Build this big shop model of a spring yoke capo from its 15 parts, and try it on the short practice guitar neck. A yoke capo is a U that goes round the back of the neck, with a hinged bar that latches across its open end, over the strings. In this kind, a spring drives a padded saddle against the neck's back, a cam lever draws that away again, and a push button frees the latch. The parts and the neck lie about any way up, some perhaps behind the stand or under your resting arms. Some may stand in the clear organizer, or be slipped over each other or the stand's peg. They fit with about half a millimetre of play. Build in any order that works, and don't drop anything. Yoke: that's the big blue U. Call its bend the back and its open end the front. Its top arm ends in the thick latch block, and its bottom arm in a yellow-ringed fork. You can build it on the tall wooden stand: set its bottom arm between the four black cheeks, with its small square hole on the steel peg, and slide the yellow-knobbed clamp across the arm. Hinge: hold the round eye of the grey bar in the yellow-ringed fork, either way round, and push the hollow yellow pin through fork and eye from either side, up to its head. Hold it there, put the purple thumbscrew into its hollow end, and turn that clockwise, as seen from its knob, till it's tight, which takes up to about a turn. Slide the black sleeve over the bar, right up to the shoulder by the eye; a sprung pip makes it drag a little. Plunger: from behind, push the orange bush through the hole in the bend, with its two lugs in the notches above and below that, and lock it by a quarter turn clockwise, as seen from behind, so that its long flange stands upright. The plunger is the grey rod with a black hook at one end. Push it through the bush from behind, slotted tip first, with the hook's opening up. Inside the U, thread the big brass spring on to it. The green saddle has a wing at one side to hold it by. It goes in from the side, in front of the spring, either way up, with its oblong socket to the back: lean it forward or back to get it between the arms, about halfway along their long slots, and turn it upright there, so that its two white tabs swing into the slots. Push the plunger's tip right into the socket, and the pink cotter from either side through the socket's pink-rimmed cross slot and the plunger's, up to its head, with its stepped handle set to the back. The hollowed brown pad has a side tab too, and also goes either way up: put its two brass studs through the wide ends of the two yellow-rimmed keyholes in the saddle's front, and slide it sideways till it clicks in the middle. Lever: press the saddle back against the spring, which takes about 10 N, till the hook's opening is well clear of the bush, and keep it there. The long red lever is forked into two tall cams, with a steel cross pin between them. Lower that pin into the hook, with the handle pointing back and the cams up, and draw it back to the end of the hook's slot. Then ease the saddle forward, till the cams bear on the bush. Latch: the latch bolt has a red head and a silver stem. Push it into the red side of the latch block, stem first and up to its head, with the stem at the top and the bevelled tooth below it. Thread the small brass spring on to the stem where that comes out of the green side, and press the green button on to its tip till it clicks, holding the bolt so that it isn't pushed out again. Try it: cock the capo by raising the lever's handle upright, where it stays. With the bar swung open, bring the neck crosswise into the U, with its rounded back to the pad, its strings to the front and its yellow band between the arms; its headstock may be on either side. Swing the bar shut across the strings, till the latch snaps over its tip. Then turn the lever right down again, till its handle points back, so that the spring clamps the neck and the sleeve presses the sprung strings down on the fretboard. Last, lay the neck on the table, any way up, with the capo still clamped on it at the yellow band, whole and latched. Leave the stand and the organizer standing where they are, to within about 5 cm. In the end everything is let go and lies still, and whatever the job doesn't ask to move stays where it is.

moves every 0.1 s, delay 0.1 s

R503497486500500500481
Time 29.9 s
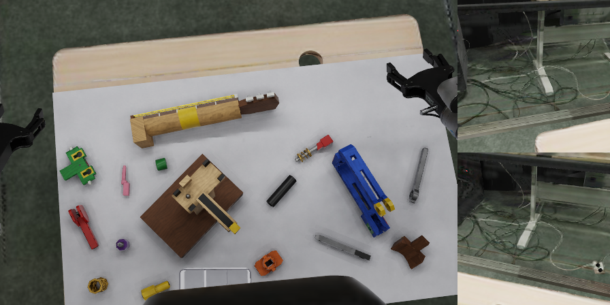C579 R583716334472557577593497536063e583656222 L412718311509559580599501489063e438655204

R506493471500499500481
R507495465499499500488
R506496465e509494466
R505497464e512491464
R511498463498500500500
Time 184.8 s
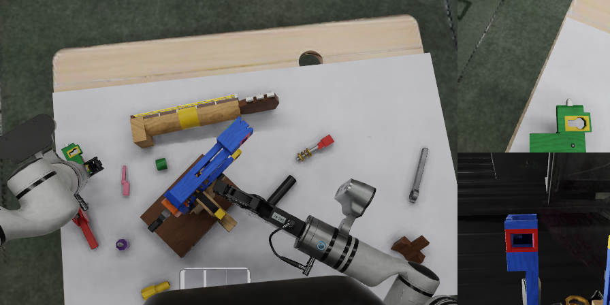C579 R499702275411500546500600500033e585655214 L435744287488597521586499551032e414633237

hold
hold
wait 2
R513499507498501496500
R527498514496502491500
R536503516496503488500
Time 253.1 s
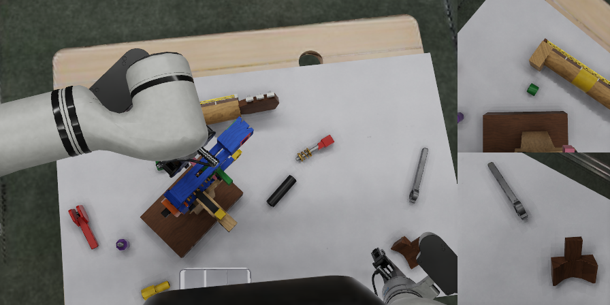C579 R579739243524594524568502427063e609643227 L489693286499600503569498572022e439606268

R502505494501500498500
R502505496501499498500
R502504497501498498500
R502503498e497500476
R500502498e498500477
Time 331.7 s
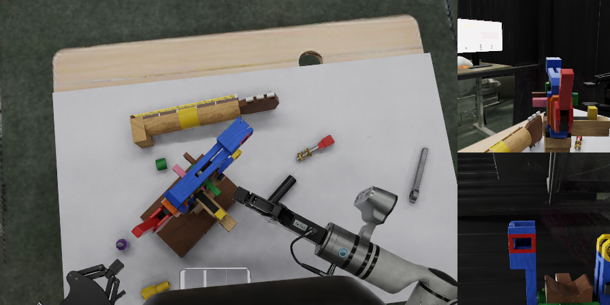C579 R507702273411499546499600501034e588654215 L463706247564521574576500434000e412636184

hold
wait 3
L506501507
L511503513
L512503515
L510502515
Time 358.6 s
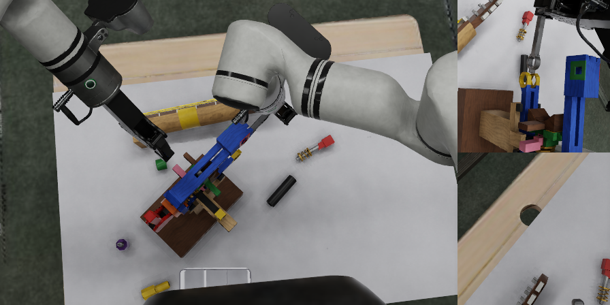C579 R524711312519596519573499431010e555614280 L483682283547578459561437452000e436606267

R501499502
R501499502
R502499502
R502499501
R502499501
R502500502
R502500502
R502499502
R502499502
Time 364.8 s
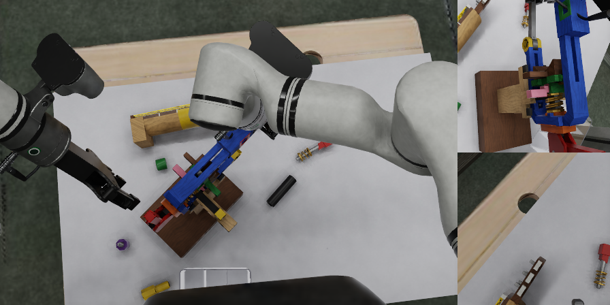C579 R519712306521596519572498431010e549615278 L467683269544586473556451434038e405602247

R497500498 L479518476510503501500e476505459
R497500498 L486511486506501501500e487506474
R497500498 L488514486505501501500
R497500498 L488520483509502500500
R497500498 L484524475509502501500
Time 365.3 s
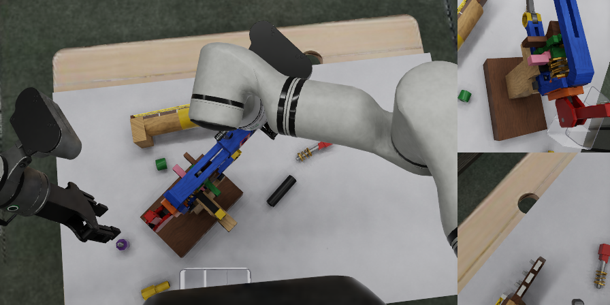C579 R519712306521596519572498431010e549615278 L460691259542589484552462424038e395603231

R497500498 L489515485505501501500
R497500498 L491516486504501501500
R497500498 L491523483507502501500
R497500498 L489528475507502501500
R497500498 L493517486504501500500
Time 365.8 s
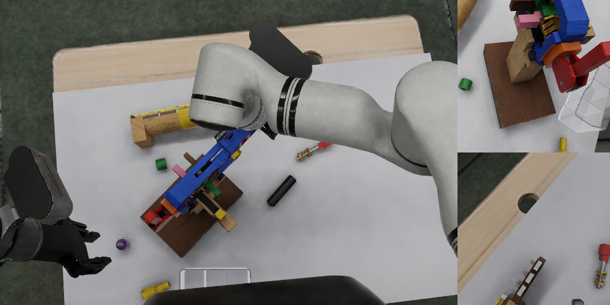C579 R519712306521596519572498431010e549615278 L455701250541591494549473417038e392605216

R497500498 L495517486504501500500
R497500498 L495524484507502500500
R497500498 L495530475506502501500
R497500498 L497518486504500501500e504511477
R497501498 L499518487504501500500e506512477
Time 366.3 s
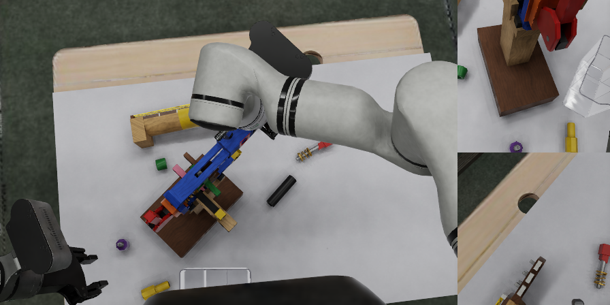C579 R519712306521596519572498431010e549615278 L452713241540592502546482413038e392609202

R497501498 L498525485506502500500
R497500498 L498531477505501500500
R497500498 L499518487503500500500
R497501498 L500519488503500500500
R497500498 L500526487506502500500
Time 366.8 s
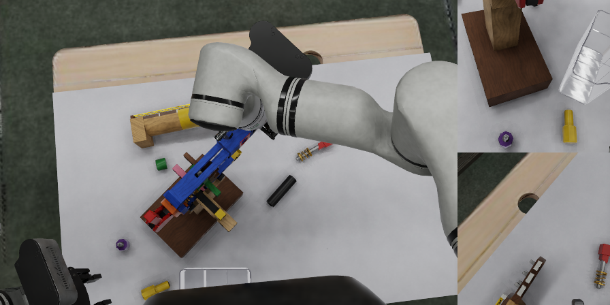C579 R519712306521596519572498431010e549615278 L451724234540591509543490410038e396615191

R497500498 L501529479504501500500
R497501498 L501519488
R497501498 L502515492502500500500
R497500498 L502516494
R497500498 L503515491502500500500
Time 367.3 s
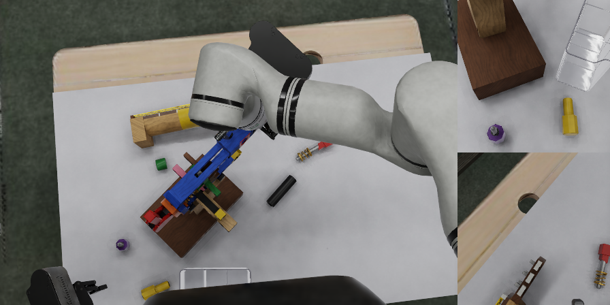C579 R519712306521596519572498431010e549615278 L451735229540591514541496409038e400620185

R497501498 L502512494
R497501498 L502510493
R497500498 L501508496501500500500
R498500498 L501506496
R497501498 L501506496
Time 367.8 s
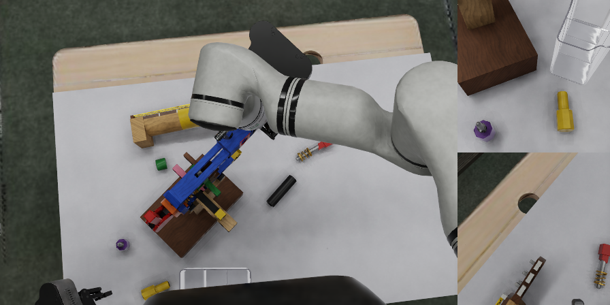C579 R519712306521596519572498431010e549615278 L452740226540590516540499408038e402623184

R497501498 L501506496501500500500
R498501498 L501506496
R497500498 L500505496
R497500498 L500503498
R497501498
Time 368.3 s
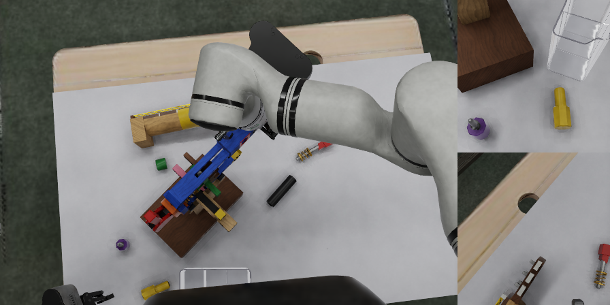C579 R519712306521596519572498431010e549615278 L452743225540590517540500408038e404625183

R497501498
R497500498
R497500498
R497501498
R497501498
R497501498
R497500498 L513506506
R497500498 L522510510
R497501498 L525510512502502499500
R497501498 L515507509
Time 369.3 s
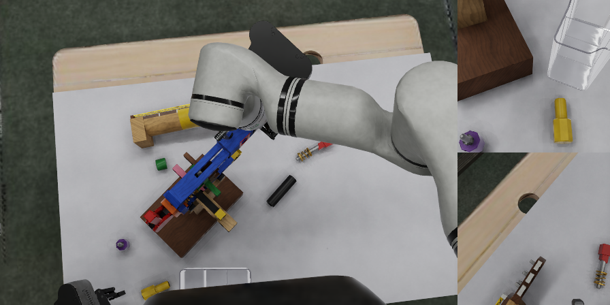C579 R519712306521596519572498431010e549615278 L458746226540590517541499409038e406629184

R497501498 L511508507
R497501498 L508509506
R497500498 L508508505
R497500498 L506506504
R497501498 L504506503
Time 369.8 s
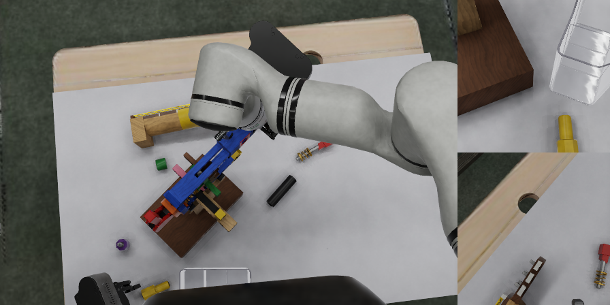C579 R519712306521596519572498431010e549615278 L464750229541590518540500408038e410635185

R498501498 L502506503
R498501498 L503505503
R497500498 L503505503
R497500498 L503505502
R497501498 L502504502
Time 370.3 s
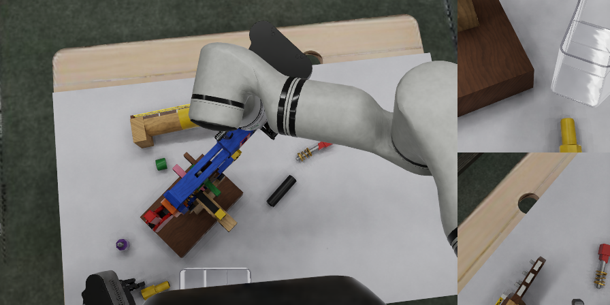C579 R519712306521596519572498431010e550615278 L465753230541590518540500408038e412637186

R497501498 L502502502
R497501498 L501501502
R497500498
R497500498
R498501498
R498501498
R497500498
R497500498
R497501498
R497501498 L499500500500501500462
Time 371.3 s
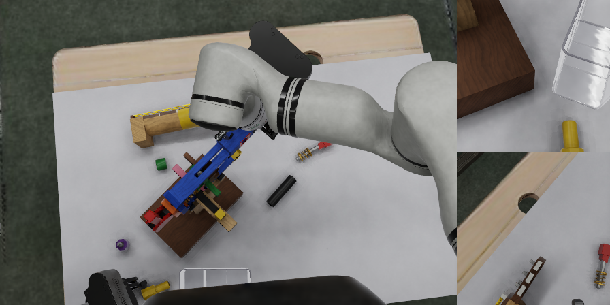C579 R519712306521596519572498431010e550615278 L466754230541590518540500408038e413638187

R497500498 L499500500500501500462
R497500498 L499500500500500500476
R497501498 L499500499500500500481
R498501498 L499500499500500500481
R498501498 L498500499499500501481
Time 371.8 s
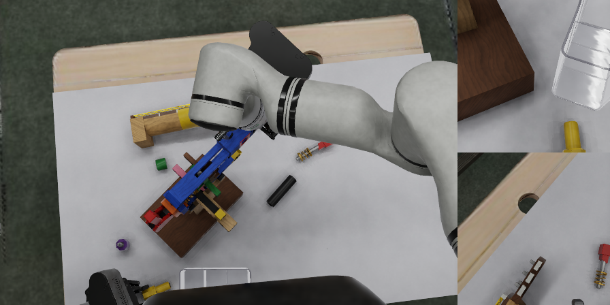C579 R519712306521596519572498431010e549615278 L466754230541589518539500408020e412638187

R497500498 L498493499
R497500498 L499485500
R497501498 L498480498
R497501498 L497478498
R497501498 L497487497
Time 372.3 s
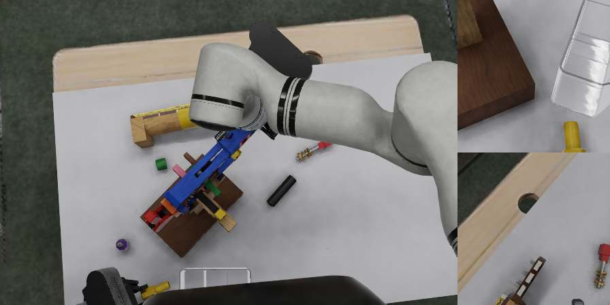C579 R519712306521596519572498431009e549615278 L466747231541590517539500408020e412636185

R497500498 L496497498
R497500498 L497500498
R498501498
R498501498
R498500498
R498500498
R498501498
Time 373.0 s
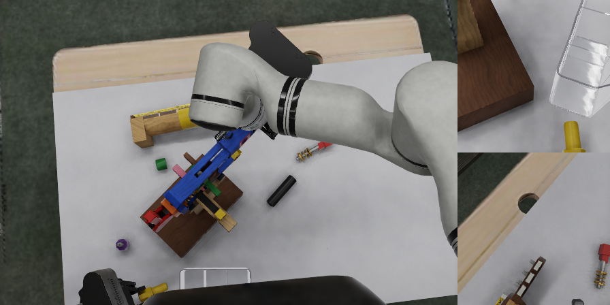C579 R519712306521596519572498431010e549615278 L466745230540590517539500408020e410634183

R498501498
R498501498
R497501498 L486491505501502501490
R497501498 L473482511502505503490
R498500499 L470482521504508505490
R498500499 L477485525504510505490
R498500498 L481487526504510505490
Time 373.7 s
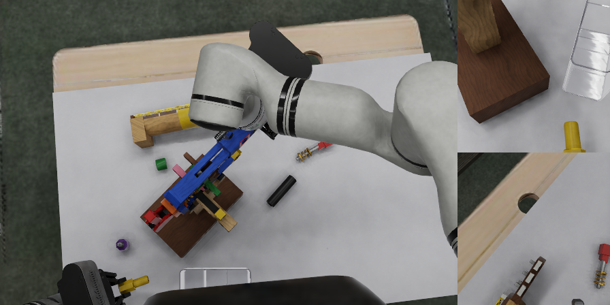C579 R519712306521596519572498431010e549615278 L456739236538591517532504405020e404628188

R498500498 L483488528504511505490
R498501498 L485488530504511505490e486489532
R498501498 L486488533504510504490e487488533
R498501498 L489488533504511503490
R498501498 L491488533504511503490
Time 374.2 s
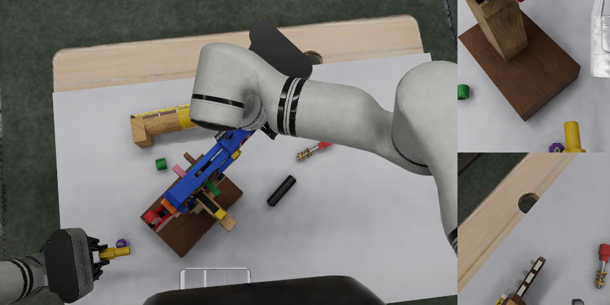C579 R519712306521596519572498431009e550615278 L448733250534593516512513402020e398623201

R498501498 L492487535504510503490
R498501498 L495488535504510502490
R498501498 L499487535505511501490
R498500498 L501487534504511501490
R498500499 L505487534504510500490
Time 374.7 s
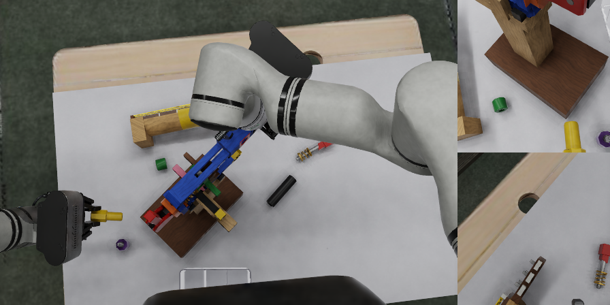C579 R519712306521596519572498431009e550615278 L446727267534593516492520402020e396620215

R498501499 L510487534505510498490
R498501498 L513488532505511498490
R498500498 L515488531504510497490
R498500498 L520488531504511496490
R498500498 L521489528505510496490
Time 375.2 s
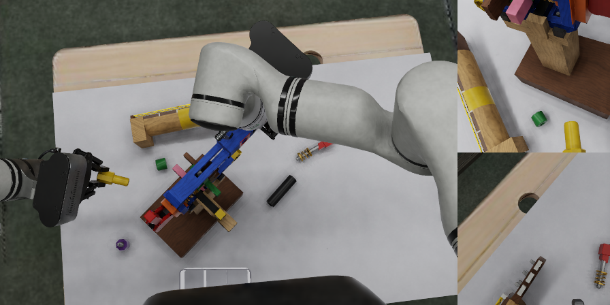C579 R519712306521596519572498431010e550615278 L450720284539590517474529408020e399620227

R498501498 L524489526505510496490
R498501498 L525490525505511495490
R498500499 L526490523505510495490
R498500499 L528491520504509495490
R498501498 L530491520505510494490
